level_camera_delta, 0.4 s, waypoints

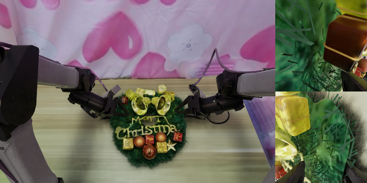R 146 547 255, -78 62 8, 62 78 7, 47. L -81 547 246, 78 61 -16, 60 -80 -11, 48. Camera 578, -3 84 54, 100 4 0

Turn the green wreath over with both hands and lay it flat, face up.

R547442475495516493501 L441440517510482509501
